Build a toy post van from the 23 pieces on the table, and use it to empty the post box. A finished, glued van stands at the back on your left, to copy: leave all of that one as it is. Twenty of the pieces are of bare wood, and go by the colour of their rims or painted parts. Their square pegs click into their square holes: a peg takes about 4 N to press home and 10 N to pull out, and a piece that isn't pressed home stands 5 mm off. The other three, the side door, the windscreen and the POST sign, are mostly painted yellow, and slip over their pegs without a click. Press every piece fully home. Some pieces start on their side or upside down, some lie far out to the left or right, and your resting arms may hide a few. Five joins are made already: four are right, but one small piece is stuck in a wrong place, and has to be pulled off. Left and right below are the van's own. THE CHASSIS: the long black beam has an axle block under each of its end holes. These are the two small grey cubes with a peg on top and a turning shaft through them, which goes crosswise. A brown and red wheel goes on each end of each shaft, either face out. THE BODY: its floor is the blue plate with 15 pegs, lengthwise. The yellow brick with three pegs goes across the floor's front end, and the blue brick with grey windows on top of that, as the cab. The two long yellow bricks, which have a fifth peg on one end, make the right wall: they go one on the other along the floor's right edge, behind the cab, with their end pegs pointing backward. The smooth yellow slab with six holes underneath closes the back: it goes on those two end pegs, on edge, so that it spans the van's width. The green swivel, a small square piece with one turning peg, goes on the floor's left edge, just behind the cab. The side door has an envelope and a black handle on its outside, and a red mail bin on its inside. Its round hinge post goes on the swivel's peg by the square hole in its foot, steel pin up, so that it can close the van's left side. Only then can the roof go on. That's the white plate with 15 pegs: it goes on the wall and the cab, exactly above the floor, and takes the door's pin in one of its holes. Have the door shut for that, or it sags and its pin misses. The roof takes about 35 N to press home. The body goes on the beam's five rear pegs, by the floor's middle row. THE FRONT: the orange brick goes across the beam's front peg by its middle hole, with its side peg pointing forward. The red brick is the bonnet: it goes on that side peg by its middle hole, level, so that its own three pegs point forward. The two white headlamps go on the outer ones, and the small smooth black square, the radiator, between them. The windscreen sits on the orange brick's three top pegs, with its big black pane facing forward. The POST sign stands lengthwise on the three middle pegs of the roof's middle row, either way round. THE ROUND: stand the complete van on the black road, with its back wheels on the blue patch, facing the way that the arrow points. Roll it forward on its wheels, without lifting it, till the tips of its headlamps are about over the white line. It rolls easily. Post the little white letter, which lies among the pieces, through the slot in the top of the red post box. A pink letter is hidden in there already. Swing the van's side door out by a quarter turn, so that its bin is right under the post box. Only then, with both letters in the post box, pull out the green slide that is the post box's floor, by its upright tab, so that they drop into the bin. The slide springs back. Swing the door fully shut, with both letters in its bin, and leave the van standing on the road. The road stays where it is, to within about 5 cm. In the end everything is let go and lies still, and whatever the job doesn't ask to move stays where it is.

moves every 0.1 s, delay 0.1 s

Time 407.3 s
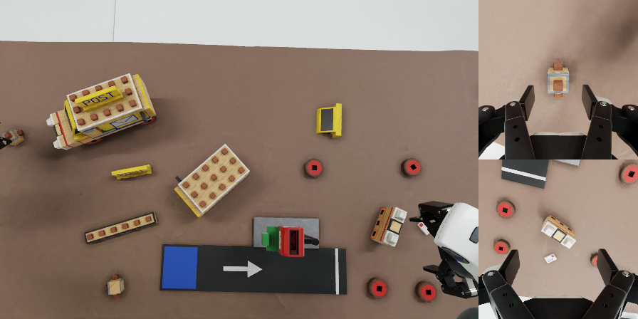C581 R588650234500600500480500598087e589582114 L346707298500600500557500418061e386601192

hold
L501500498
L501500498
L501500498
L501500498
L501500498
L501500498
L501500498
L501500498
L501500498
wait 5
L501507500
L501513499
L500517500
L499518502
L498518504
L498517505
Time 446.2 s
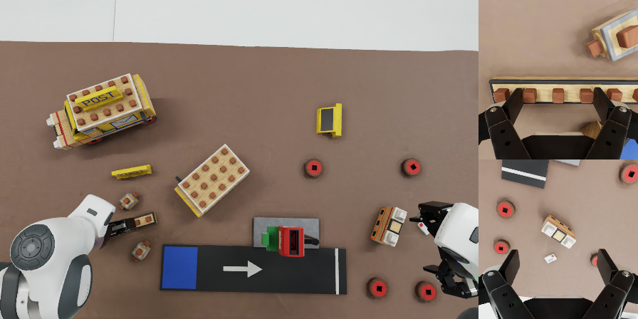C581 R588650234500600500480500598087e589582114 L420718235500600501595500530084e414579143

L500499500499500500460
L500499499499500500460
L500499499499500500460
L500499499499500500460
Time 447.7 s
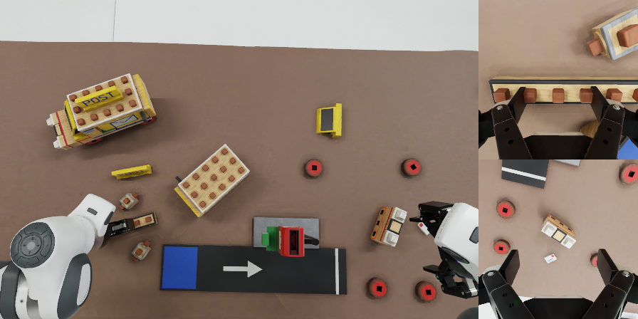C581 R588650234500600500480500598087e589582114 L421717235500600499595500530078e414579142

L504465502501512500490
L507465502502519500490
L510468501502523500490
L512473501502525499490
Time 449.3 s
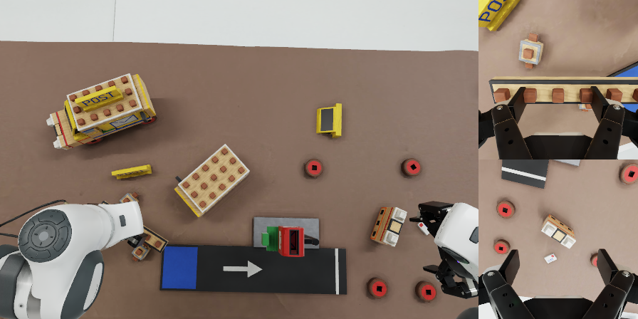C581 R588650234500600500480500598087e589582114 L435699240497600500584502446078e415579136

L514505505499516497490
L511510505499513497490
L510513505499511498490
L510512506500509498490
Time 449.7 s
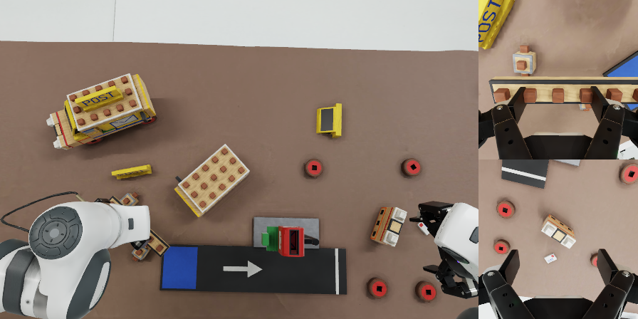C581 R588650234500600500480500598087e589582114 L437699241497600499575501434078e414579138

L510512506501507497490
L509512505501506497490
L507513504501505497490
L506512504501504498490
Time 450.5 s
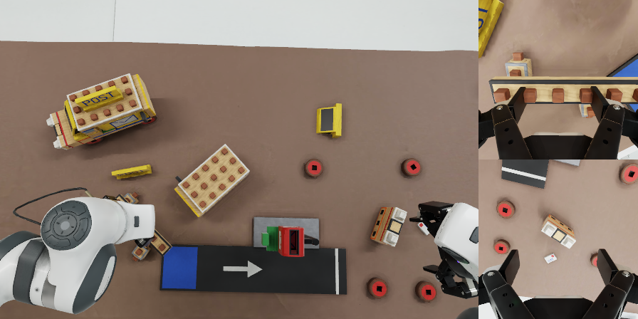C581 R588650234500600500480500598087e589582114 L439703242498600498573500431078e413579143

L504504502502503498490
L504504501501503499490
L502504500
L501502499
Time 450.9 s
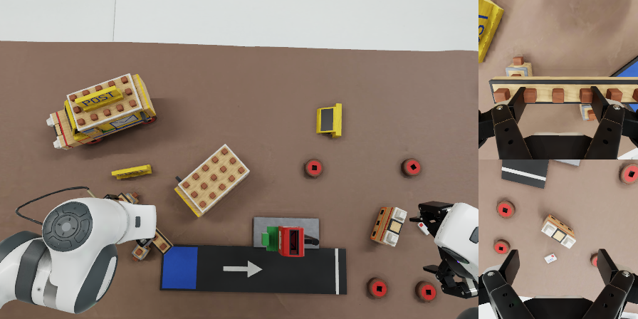C581 R588650234500600500480500598087e589582114 L440704243499600499571500430078e413579143

hold
hold
hold
hold
hold
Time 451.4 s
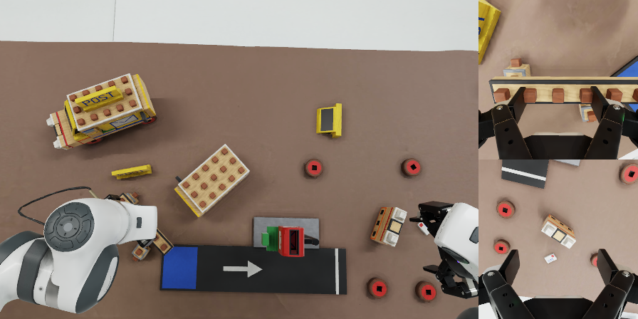C581 R588650234500600500480500598087e589582114 L440705242499600499571500429078e412579144

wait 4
L500501500
L500502500500499499490
L500503501
L500504501
L501504501
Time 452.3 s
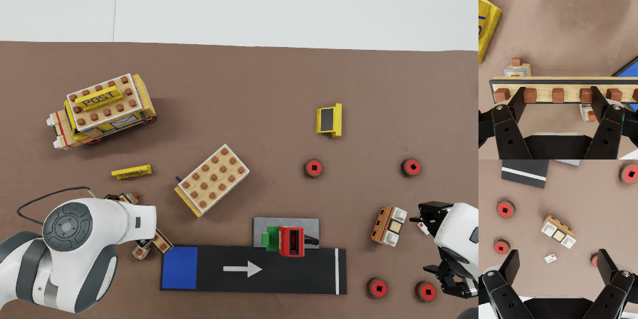C581 R588650234500600500480500598087e589582114 L440705242499600499571500429078e412579144

L501504501
L501503501
L502503502
L502503502
L502504502
L502504501
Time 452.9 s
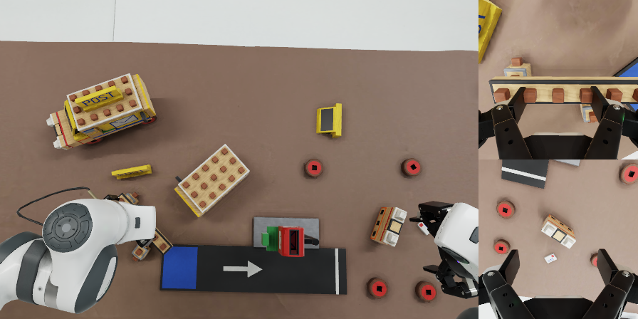C581 R588650234500600500480500598087e589582114 L439705243499600499571500430078e412579144

L501503501
L501502501
hold
L500501501
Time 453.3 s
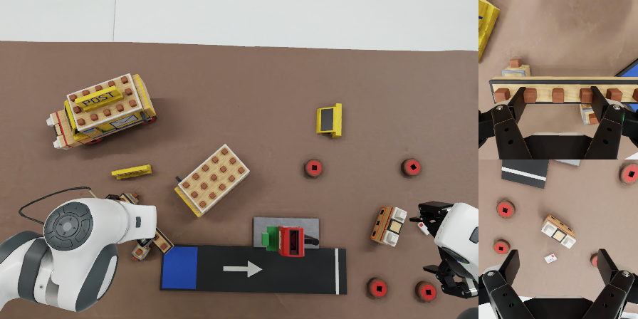C581 R588650234500600500480500598087e589582114 L440706243500600499571500430078e412579145

hold
L500501501
L500502501
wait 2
L500501500
L500501500
hold
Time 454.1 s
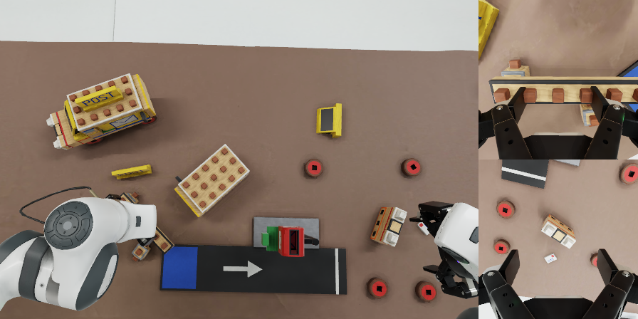C581 R588650234500600500480500598087e589582114 L440707243500600499571499430078e412579146

L500501500
hold
L500502500
L500502500
L500502500
L500502500
L500503500
L500503500
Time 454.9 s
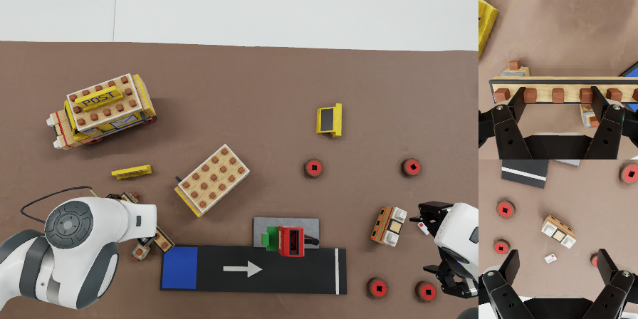C581 R588650234500600500480500598087e589582114 L440707243501600499571499430078e412579146

L499503499
L498502499
L498501500
L498501500
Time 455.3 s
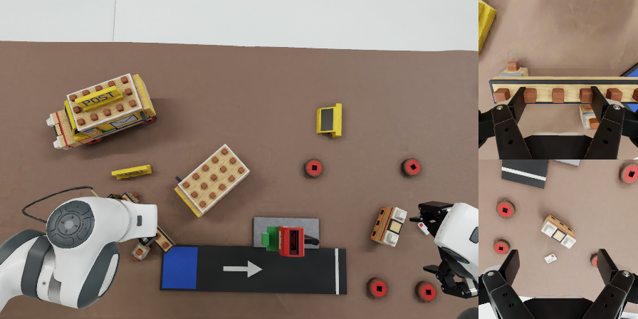C581 R588650234500600500480500598087e589582114 L440708243501600499571499430078e412579147

hold
hold
L499502499
L499503498
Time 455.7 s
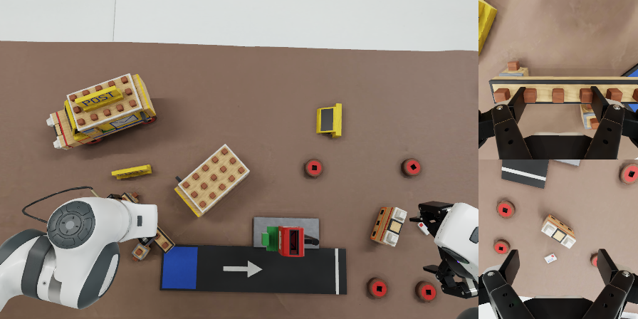C581 R588650234500600500480500598087e589582114 L440708243500600499571499430078e412579147

L500505498
L500506498
L500506497499500500490
L499507496
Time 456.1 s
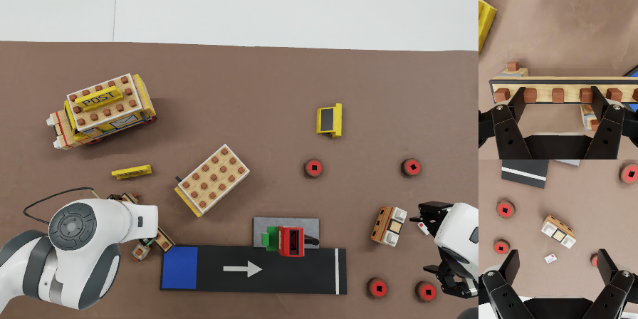C581 R588650234500600500480500598087e589582114 L440709243500600500571500430078e412579147

L499509496498499499490
L500510495
L500511495497499499490
L499512494497500499490
L499513493497500499490
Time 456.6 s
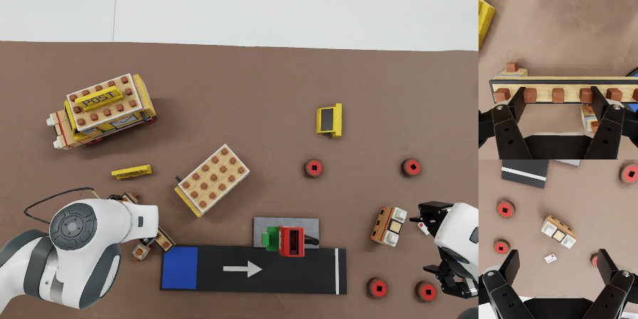C581 R588650234500600500480500598087e589582114 L440710243500600500572500430078e411579148

L500513494497500499490
L500514493496500499490
L500516492496500499490
L500518492496500499490
L500519491495500499490
L499519491495500498490
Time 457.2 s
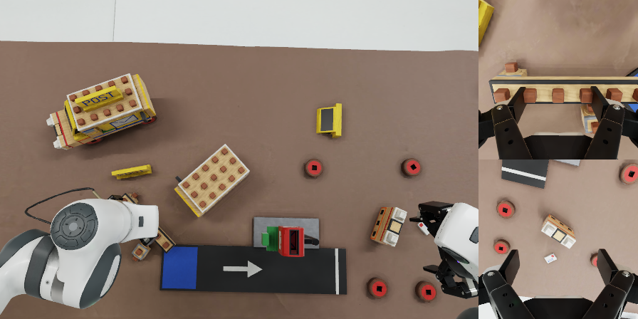C581 R588650234500600500480500598087e589582114 L440710243500600500572500430078e411579148

L499519491495500498490
L499519491495500498490
L499519491495500498490
L499519491495500498490
L499519491495500498490
L499519491495500498490
L499519491495500498490
L500507493496500498490
L500496494497500499490
L493480493498498499490
L487464492498497499490
L474458488499494500490
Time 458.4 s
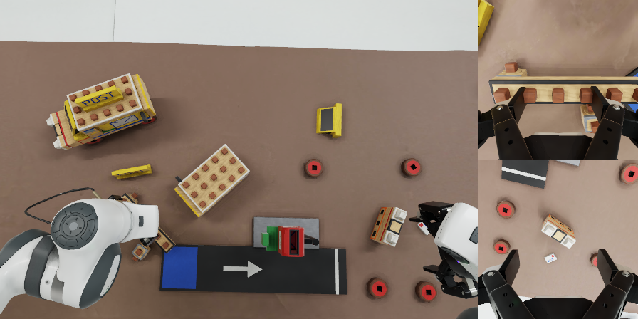C581 R588650234500600500480500598087e589582114 L439709242500600498573499432078e412579146

L465455485501493500490
L462459482502493500490
L462472479502494500490
L465483477501495499490
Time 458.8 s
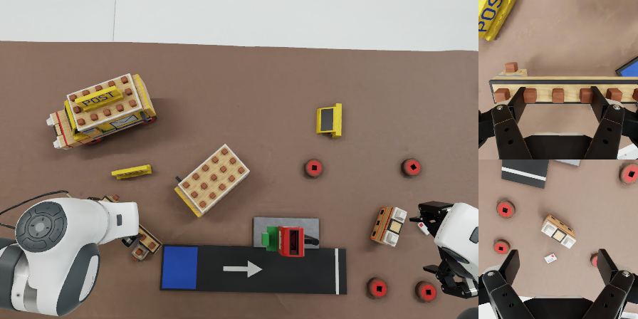C581 R588650234500600500480500598087e589582114 L429700241498600499579501439078e413579138

L471491478500496499490
L479493481500498498490
L487497485
L493500488500500497490
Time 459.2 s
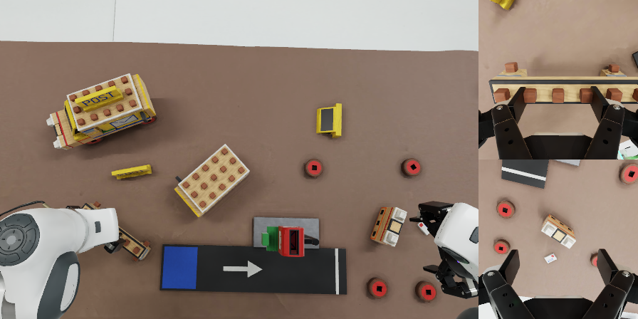C581 R588650234500600500480500598087e589582114 L421701237497600498582502443078e414579133

L496501490
L497501493502500497490
L499499495502501497490
L500500496502501497490
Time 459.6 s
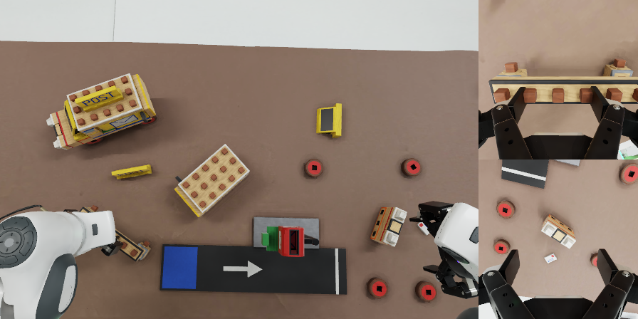C581 R588650234500600500480500598087e589582114 L419703235497600497583501444078e414579133

L502501497502501497490
L502502497501502497490
L503502497501502497490
L504501498501502497490
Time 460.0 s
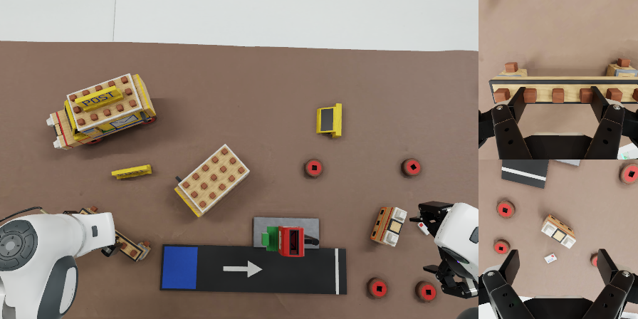C581 R588650234500600500480500598087e589582114 L418704235496600498583502444078e414579133

L504499499501502497490
L505498499501502497490
L505498499500502497490
L505497499500502497490
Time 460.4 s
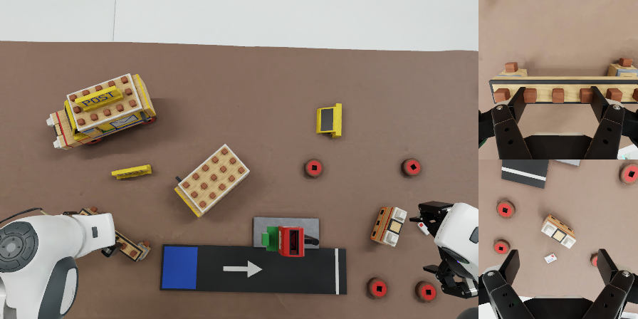C581 R588650234500600500480500598087e589582114 L418705235497600499583502444078e414579133

L504497499500502497490
L503497499
L501497499
L500497499
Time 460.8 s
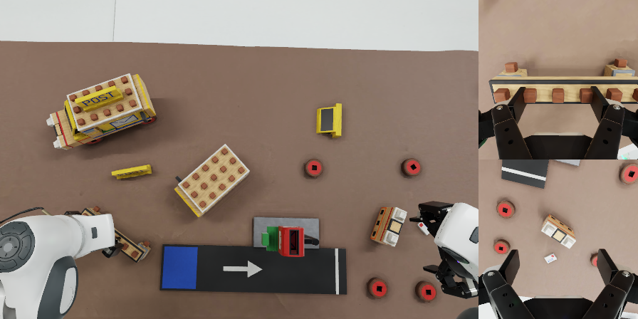C581 R588650234500600500480500598087e589582114 L419705235499600498582500442078e414579133

L499497499
L499497499
L499497499
L499497499
L499497499
L499498499
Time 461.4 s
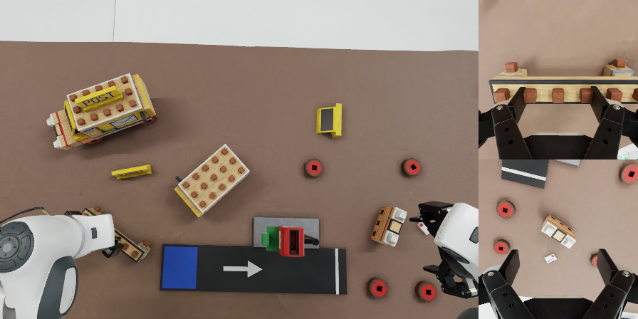C581 R588650234500600500480500598087e589582114 L419705235499600499582500442078e414579133

L499498499
hold
hold
hold
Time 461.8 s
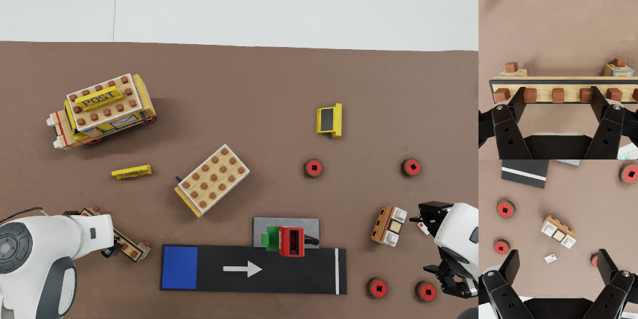C581 R588650234500600500480500598087e589582114 L419704235499600499582500442078e415579132

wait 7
L501502500
L501503500
L501504500
L501506500
L501506500
L501506500
L501506501
L501506501
L501506501
L501506502
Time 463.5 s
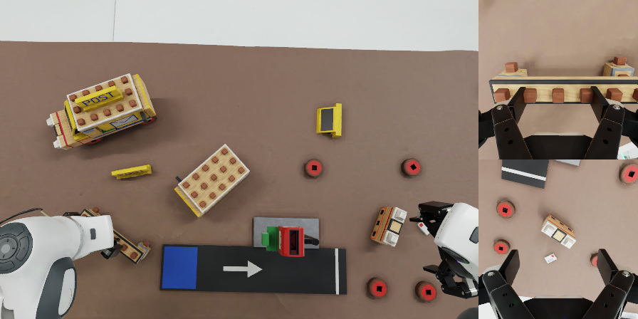C581 R588650234500600500480500598087e589582114 L419705234499600498582500442078e415579132

L501506503
L502505503
L502504502
L502504502
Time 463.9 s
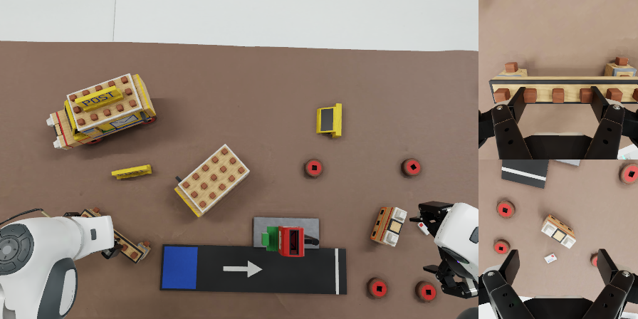C581 R588650234500600500480500598087e589582114 L419706234499600499582500442078e414579133

L502503502
L501503502
L501502502
L500502502
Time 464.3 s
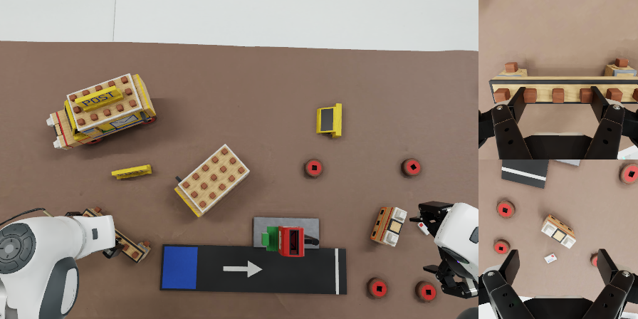C581 R588650234500600500480500598087e589582114 L419707234499600499582500442078e414579134

hold
hold
L499500501
L499500501
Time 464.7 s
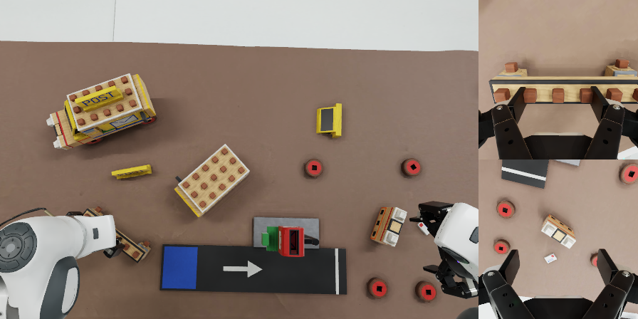C581 R588650234500600500480500598087e589582114 L420707234500600499581499442078e414579134

L499501501
hold
L499501501
L498501501
L498501501
L498501501
L498502501
L498502501
L498503500
L499504500
L499504500
L499504500
L499504500
L499504500
L499504500
L499504500
L499504500
L499504500
L498504500
L498504499499499501490
L498504500
L497504500
L498503501
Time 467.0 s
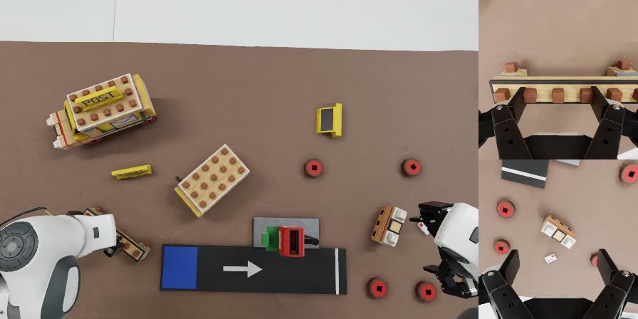C581 R588650234500600500480500598087e589582114 L419708235499600498582500442078e414579135

L497501502
L497498502
L496497503
L496498502
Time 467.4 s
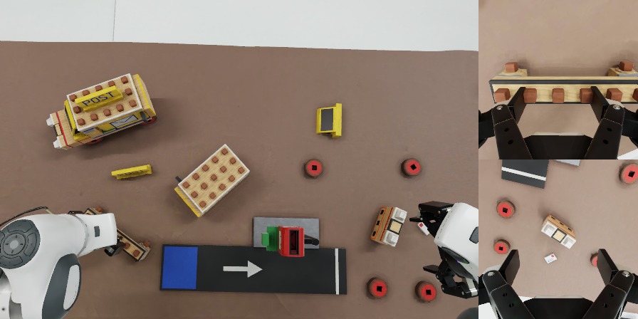C581 R588650234500600500480500598087e589582114 L419709235499600498582499443078e414579136

L497498502
L497498502
L498498502
L498498501
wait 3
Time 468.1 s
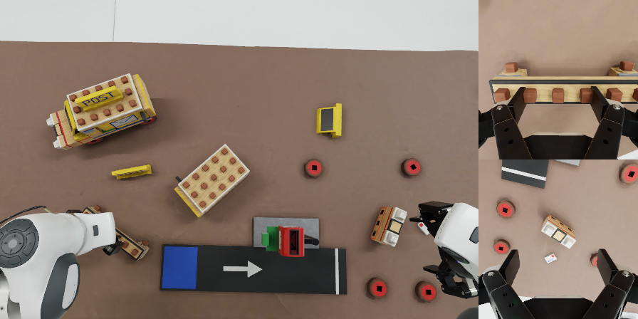C581 R588650234500600500480500598087e589582114 L418709235499600498582500443078e413579137

L500501499
L500502499
L500504498
L500505498
L500507497
L500508497
L500509497
L499510496
L499511495
L499511495
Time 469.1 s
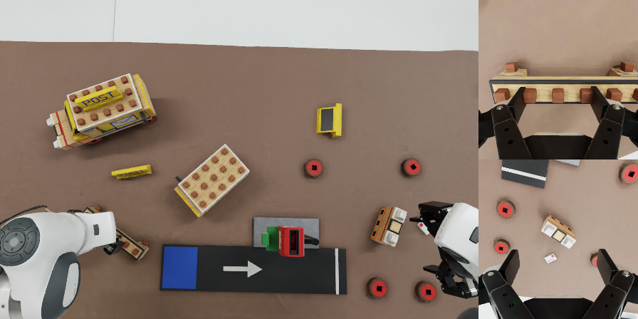C581 R588650234500600500480500598087e589582114 L418710235499600498582499443078e413579138

L499512494
L499513494500501501490
L499514493
L498516493
L498516493
L498516493
L498516493
L498516493
L498516493
L498516493
L498516493
L498516493
L499513494
L499509495
L500506497500500500490
L500503498
L500503498500500500514
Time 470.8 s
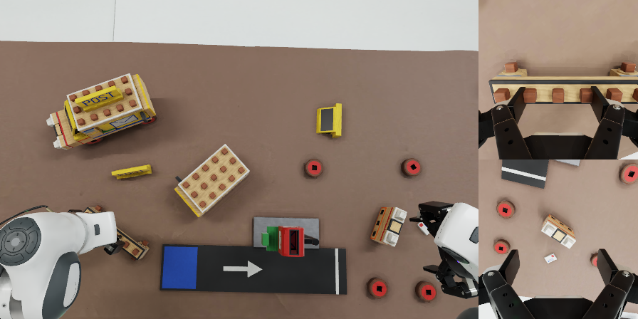C581 R588650234500600500480500598087e589582114 L418710235499600498582500443078e413579138

L500503498500500500506
L500503498500500500506
L500503498
L500502498
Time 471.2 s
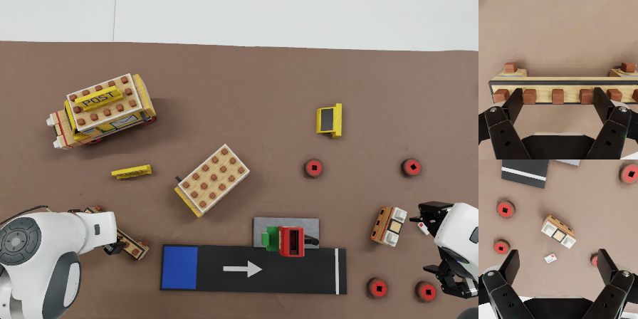C581 R588650234500600500480500598087e589582114 L418711235499600497582499443084e413579138

hold
hold
hold
hold
L499501498
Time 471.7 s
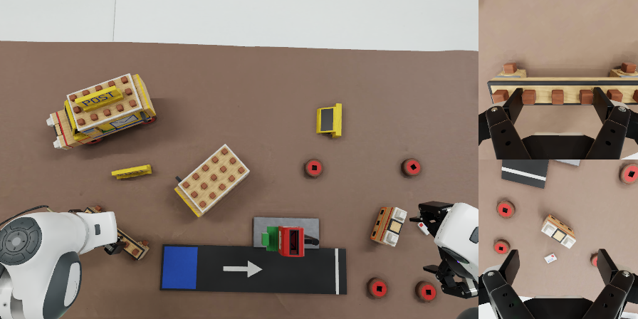C581 R588650234500600500480500598087e589582114 L418711235499600498582499443084e413579139

L499501498
L499501498
L499501498
L499501498
L499501498
L499501498
L499501498
L499501498
L499501498
R505507506500500500493 L500491498
R510514511500500500493 L500480499
R517524519500500500493 L500475499500495500500
R524533526 L500471499500491500500
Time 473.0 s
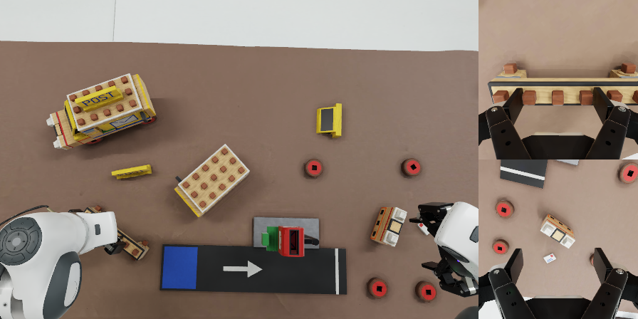C581 R588651235500600501480499598080e589582115 L418710235499600498582499443084e413579138

R526535527 L500470499500489500500
R529537528 L500474498500487500478
R530537529498498499500 L501478497500485499478
R531537530498497499500 L502481497500483499479
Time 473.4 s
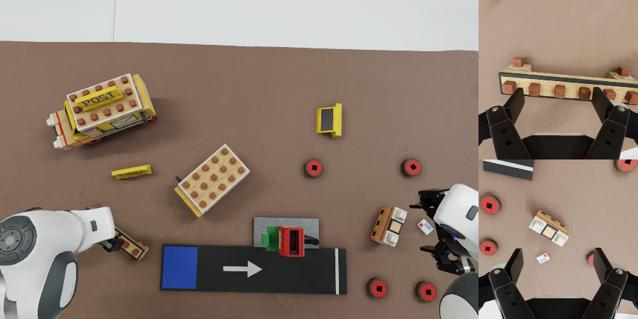C581 R594660242499600501483498598080e590580121 L418706236498600498588501452075e414579136

R525529523498497499500 L503484496500487499494
R525529523499497499500 L504484496500487499500
R526529525499497499500 L504484496500486499500
R528532529499497499500 L504484496501484499500
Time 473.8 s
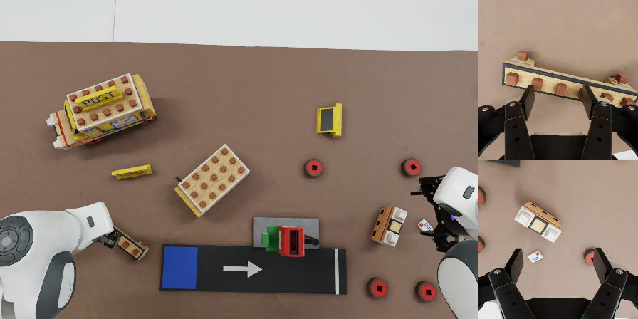C581 R601669249499600501483499599080e594578132 L418705236498600498594501467061e415579135

R523526524499497499500 L504484497500487499500
R524528526499497499500 L504484496500487499500
R526530528499496499500 L504484496500485499500
R529533531499496499500 L504484496501483499500
